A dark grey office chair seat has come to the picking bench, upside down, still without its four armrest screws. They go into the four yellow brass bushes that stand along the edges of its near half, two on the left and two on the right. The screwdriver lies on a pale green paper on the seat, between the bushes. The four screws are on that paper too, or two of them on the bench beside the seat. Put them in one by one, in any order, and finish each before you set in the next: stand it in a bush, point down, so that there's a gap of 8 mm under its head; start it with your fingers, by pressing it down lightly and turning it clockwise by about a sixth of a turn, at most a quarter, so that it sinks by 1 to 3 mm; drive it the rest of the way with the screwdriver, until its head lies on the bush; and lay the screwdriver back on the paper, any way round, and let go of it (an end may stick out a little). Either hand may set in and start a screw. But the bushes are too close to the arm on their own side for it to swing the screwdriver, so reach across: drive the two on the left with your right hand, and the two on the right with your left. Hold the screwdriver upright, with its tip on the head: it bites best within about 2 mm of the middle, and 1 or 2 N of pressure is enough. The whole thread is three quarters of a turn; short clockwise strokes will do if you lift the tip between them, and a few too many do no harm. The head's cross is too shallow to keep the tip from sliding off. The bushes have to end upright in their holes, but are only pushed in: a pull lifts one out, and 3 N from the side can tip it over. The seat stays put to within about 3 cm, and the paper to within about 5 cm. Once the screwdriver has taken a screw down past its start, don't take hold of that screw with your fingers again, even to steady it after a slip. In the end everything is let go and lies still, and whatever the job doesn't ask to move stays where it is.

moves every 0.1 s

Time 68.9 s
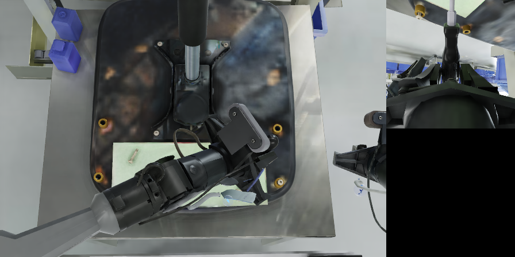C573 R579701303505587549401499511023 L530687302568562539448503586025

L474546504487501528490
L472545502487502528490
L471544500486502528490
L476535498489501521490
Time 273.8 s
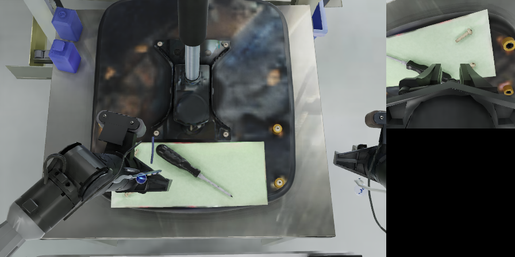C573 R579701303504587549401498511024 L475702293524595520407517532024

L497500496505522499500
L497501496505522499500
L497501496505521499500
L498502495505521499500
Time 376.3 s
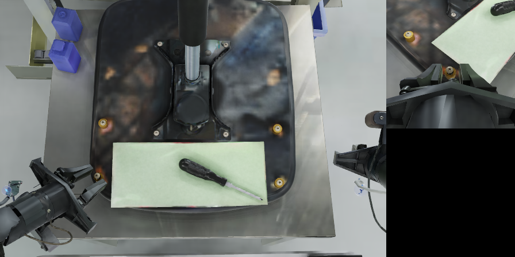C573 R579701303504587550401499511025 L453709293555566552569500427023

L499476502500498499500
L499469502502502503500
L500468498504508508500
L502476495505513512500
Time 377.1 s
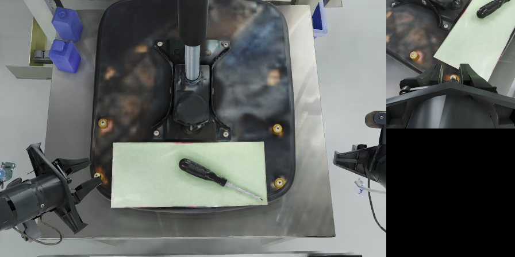C573 R579701303504587550401499511025 L454697293553572545550517415023

L499495498508518516500
L498497499508518516500
L498497499507518516500
L498498500507519517500
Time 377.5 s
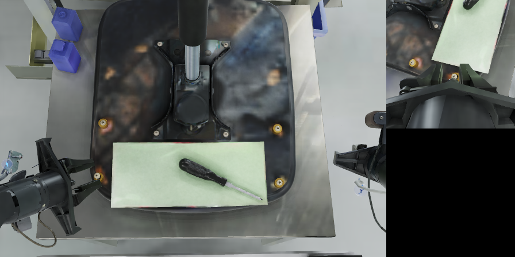C573 R579701303504587550401499511025 L455697292550577539529528408023

L497498500508519517500
L497499501508519516500
L496500501509519516500
L496500502509519516500
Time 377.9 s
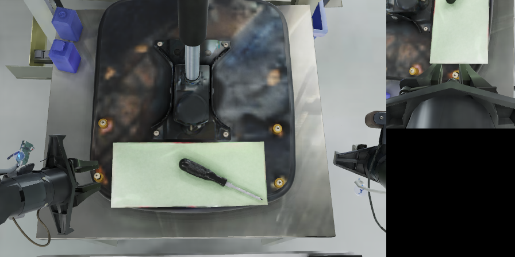C573 R579701303504587550401499511025 L455697292547581534507535407023

L495500503509519516500
L495500503509519516500
L495500504509519517500
L494500504510519517500
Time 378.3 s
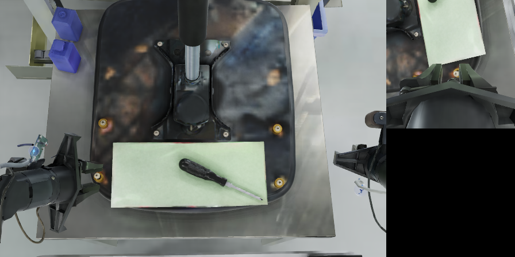C573 R579701303504587550401499511025 L456698291541587529479540411023

L494500505510519516500
L493500505510519516500
L493500506510520516500
L492500506510520516500
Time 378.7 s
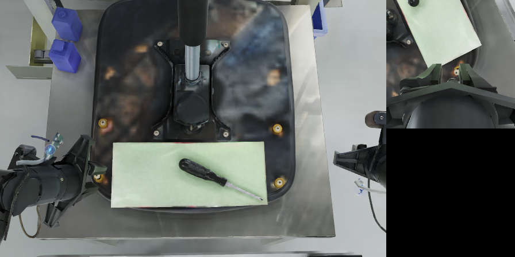C573 R579701303504587550401499511025 L456700291535590525455540420023

L492499507511520517500
L492499507511520517500
L492499508511520516500
L491499508511520516500
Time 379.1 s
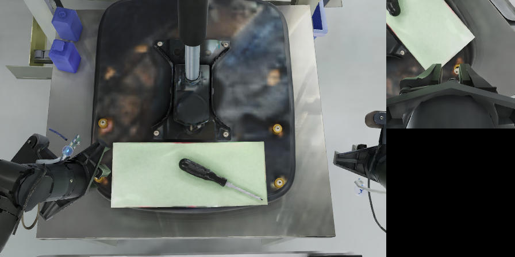C573 R579701303504587550401499511025 L456702291529593522436536432023

L491499509511520516500
L491498509512520516500
L491497510512521516500
L491497510512521516500
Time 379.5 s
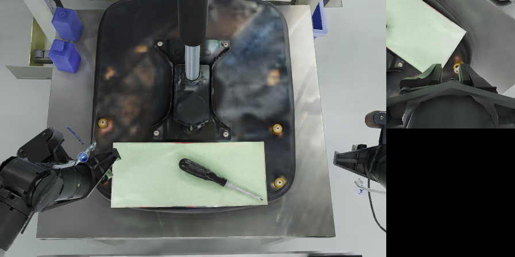C573 R579701303504587550401499511025 L456703291521595522417529452023

L491497511512521517500
L490497511512521517500
L490496512512521517500
L490495512512521516500
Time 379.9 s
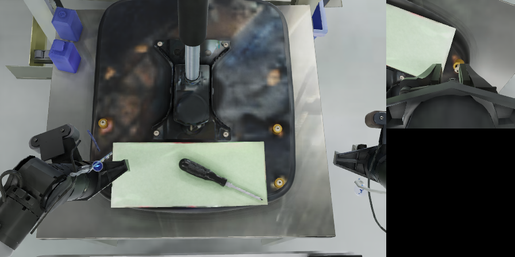C573 R579701303504587550401499511025 L457705291513597522406519473023

L490494513512521516500
L490496512510517514500
L490498512509513512500
L490500512507511511500
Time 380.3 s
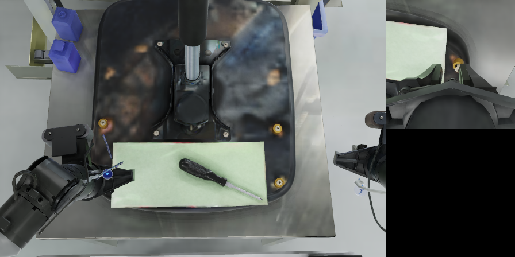C573 R579701303504587550401499511025 L457706292508597523401511490023

L490498511507508509500
L490496511507505507500
L490494511508503506500
L490493511508502505500
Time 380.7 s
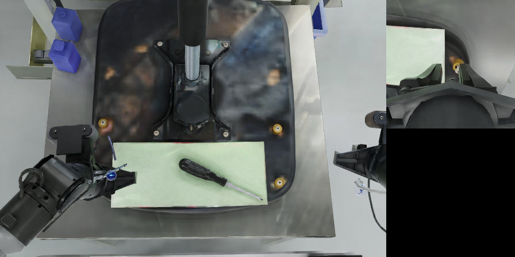C573 R579701303504587550401499511025 L457707292506597522400508494023

L490493511508502505500
L490493511507502504500
L491494509506502504500
L493494507505501502500
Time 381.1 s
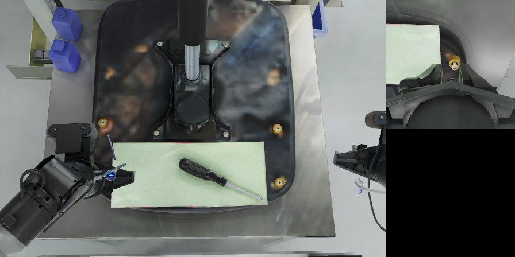C573 R579701303504587550401499511025 L455707293503597525400504496023

L496495506504501501500
L498496504503500500500
L499497503
L500498502
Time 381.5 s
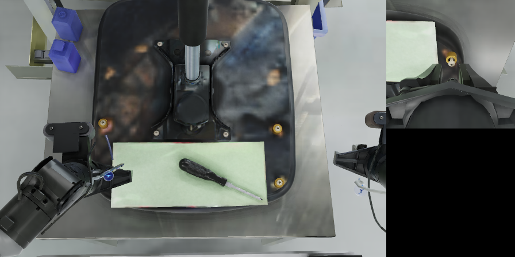C573 R579701303504587550401499511025 L454706294502596527400503497023

hold
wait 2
L501504500499500501500
L500507500497500502500
L500510500496500502500
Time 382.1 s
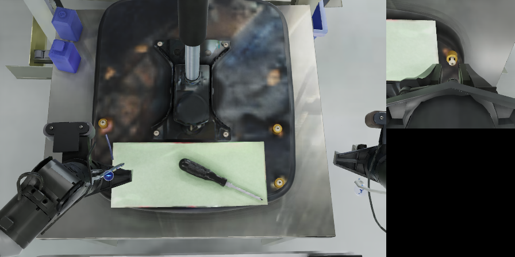C573 R579701303504587550401499511025 L454706294502596528400503497023

L500510500496500502500
L500512499495500502500
L500513498494500503500
L500511497495500502500
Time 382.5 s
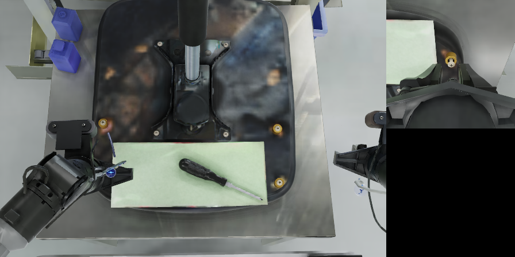C573 R579701303504587550401499511025 L454708295500597525400501496023

L500510497495500502500
L500510497495500502500
L500509496496500502495
L501508496496500501495
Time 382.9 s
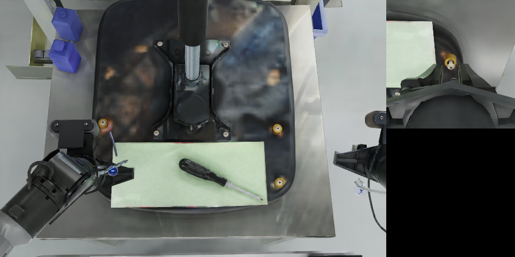C573 R579701303504587550401499511025 L454709295499597524400500497020

L501506496497500500494
L500506496497500501494
L500506496497500501494
L500506496497500501494
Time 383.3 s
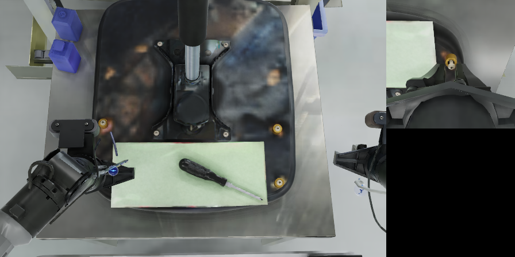C573 R579701303504587550401499511025 L454710295499597523400500497011

L499506496497499501495
L499504497498499500495
L499502498499500500495
L500502498499500500495
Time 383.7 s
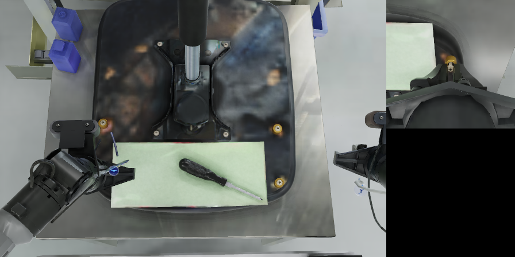C573 R579701303504587550401499511025 L454710295499598522400500496006

L500502498499500500495
L499501498499500501495
L499501498499500501507
L499501499
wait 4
L500502499
L500502499
L500502499499508500500
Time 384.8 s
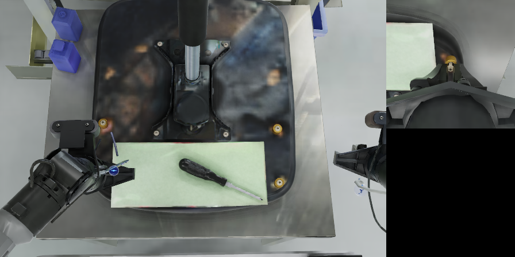C573 R579701303504587550401499511025 L454710295499598522400500497006

L500502499500515501500
L500502499500521501500
L500502499500523500500
L500502499500523499500
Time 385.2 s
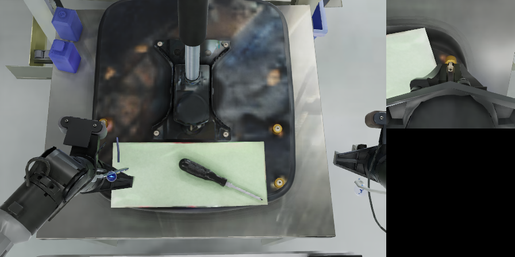C573 R579701303504587550401499511025 L454711295503598521402499519006

L500502499500524499500
L500502499500523500500
L500503499501523500500
L499502499501523500500
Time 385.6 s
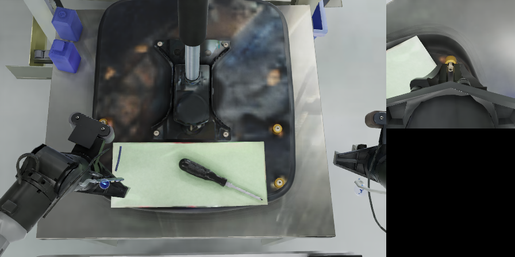C573 R579701303504587550401499511025 L454711295508598519410499543006

L499502499501523500500
L499503499500524500500
L499503499500523500500
L499503499500523500500
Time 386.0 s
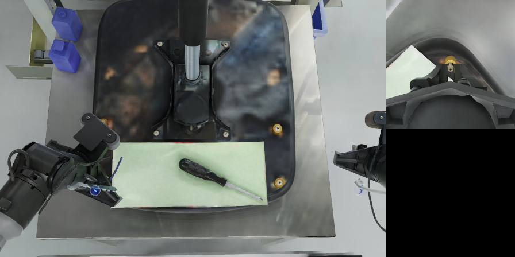C573 R579701303504587550401499511025 L454711294513598517422500563006

L499502499500523500500
L499502499500523500500
L499503499500523500500
L499502499499516500500
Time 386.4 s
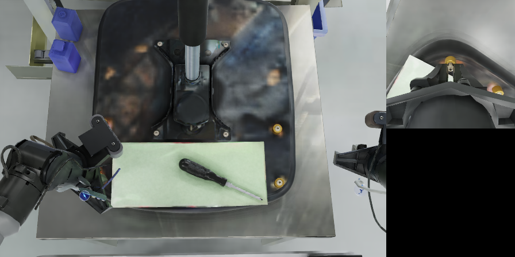C573 R579701303504587550401499511025 L455711294518597513444499583006

L499502499499508500500
L499502499
L499502499
L499502500
L499502500
L499502499
L499502499
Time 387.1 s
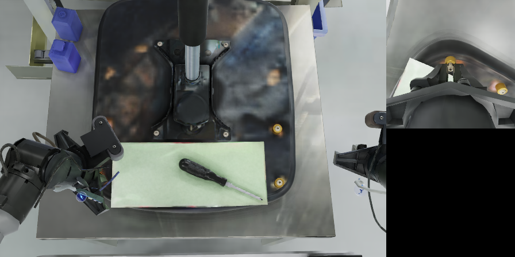C573 R579701303504587550401499511025 L455711294518597513448499585006

L499502499498499500518
L499502500498499500518
L500501500499499500510
L502497502
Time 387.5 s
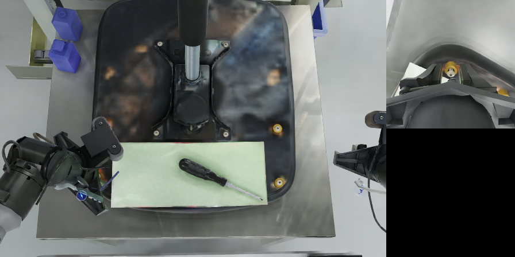C573 R579701303504587550401499511025 L454713293517598509447501585023

L502496502
L502496502
R493497500498495499500 L501486503503498498500
R486493500497490498500 L501477504504497497500
R475493501495484498500 L497473506506491496500
R467495500494480498500 L493474507508485494500
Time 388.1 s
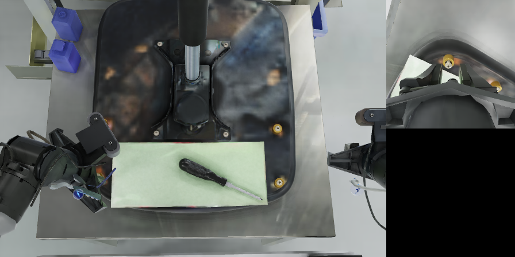C573 R574698303499588548400499500025 L453707295518597514444499583023

R461498499493478498513 L488479508507481494500
R458500498493478498513 L485483509507479494500
R457500498493478498507 L484487510506478495500
R457500497493479498500 L483489510506479496500
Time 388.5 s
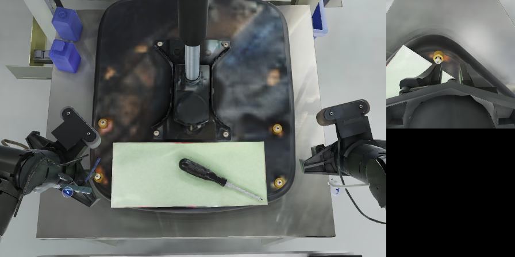C573 R560698303489591540403499475037 L448703296519595523427498568023

R470500497494485499500 L487493509505484497500
R470500496495486499500 L486494510506485498500
R466500495495484499500 L484494512506484498500
R468500495495485499500 L486495512506485498500
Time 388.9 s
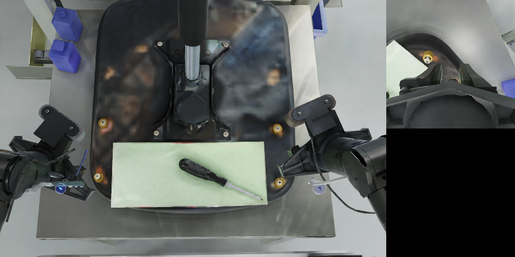C573 R549697303484593533409499459037 L443702297516595528416497555023

R466500494495485499500 L484495512507485498500
R463500493495484499500 L483496512507484498500
R466499493496485499500 L484495512507485498500
R464499492496485498500 L483495513507485498500
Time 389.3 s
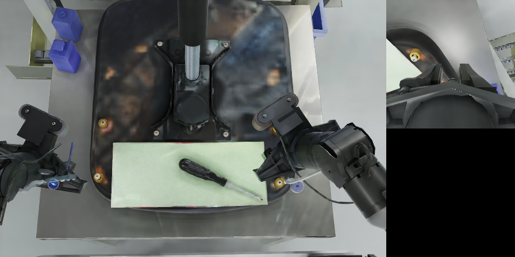C573 R537697303480594526417498445037 L438702299512594533409497541023

R462499491496484498500 L482495513507484499500
R464499491496485498500 L483496513507485499500
R464500490497485498500 L482496513507485499500
R463499489497484498500 L480495513508484499500
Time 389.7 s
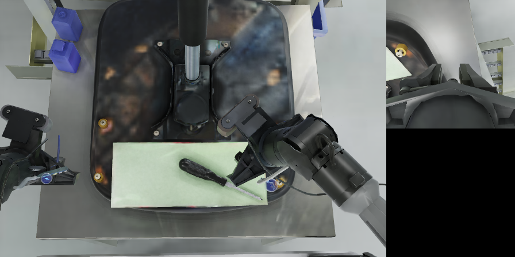C573 R524698301478595520427497432037 L433702300507593537403497525023

R465499489498485498500 L481495513508485499500
R465500489498483498500 L480495513508484499500
R465500488499483498500 L479495513508484499500
R469500489499484498500 L480495513508486500500
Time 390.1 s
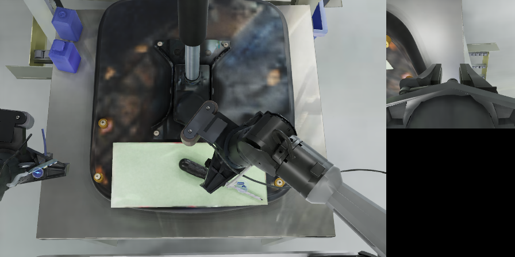C573 R511700300477596515440498420037 L427702302502592540400498509023

R474501489500485498500 L480494513508486500500
R480501490500487497500 L482494512508487500500
R484500492500488498500 L483494512508488500500
R488498493501490498500 L485494511508490501500
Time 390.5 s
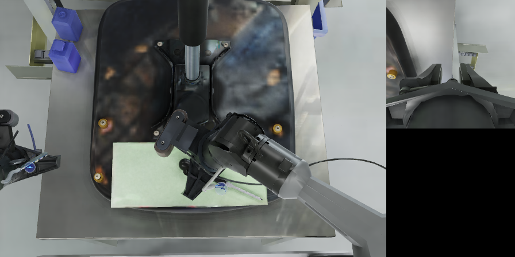C573 R502703298478597511451499413037 L422702303497591542400499495023

R494496494501492498500 L488494511507493501500
R499497494501495499500 L489494510507494501500
R502498495501496499500 L489494510507494501500
R504500496501497499500 L488494511507493501500
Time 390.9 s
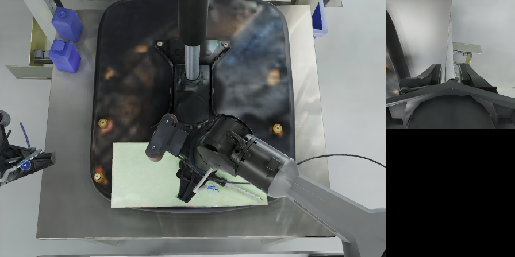C573 R500704297479597510455499411037 L420702303495590543401499489023

R504501496501497499500 L488493511507492501500
R504502496501497499500 L487493511507492501500
R504501496501497500500 L488494510507494501500
R505498496501497500500 L491494510507496502500
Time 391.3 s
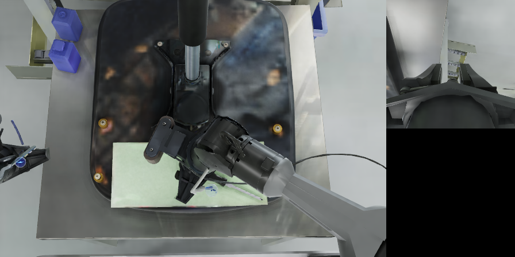C573 R499707297480597509457499410037 L416702303492589544402500481023

R505496496 L494494510506498502500
R506494496 L496494509506499502500
R506494496 L497493509506500502500
R506494496 L497493509506500502500
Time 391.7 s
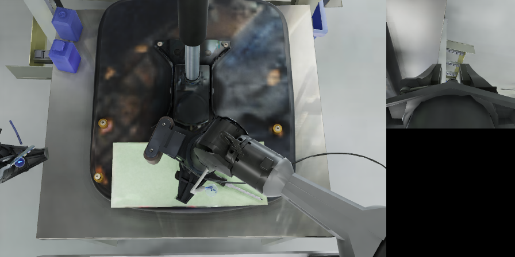C573 R499707297480598509457499410037 L416702304491589545402501480023

R506494496 L497493509506500502500
R505493496 L497494508505500502500
R504493497 L498496505503500501500
R503494498 L499498503
